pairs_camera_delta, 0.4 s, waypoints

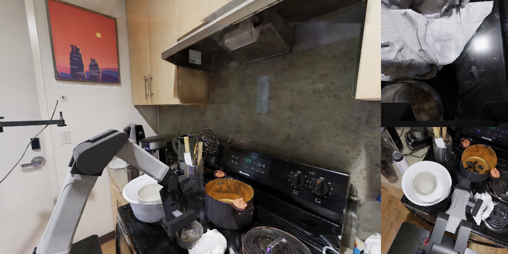R -58 418 586, 25 97 -4, -85 20 -49, 30. Camera 530, -1 -99 -14

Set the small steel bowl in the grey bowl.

position x=+4 y=+3 z=-1 rotation rx=+0.0 ry=-1.0 rz=-0.4 grip=+1
